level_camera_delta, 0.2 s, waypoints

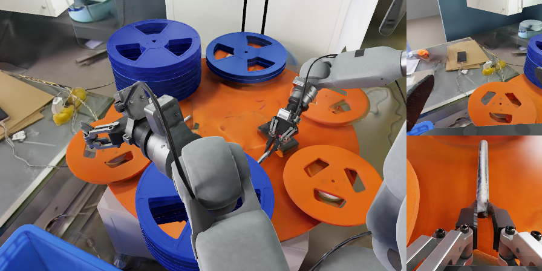R 196 782 681, -54 55 -64, -77 0 64, 14. L -190 420 477, -67 27 69, 72 -1 70, 100. Camera 808, 0 72 70, 100 1 0

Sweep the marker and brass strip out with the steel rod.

R487513469502494499486
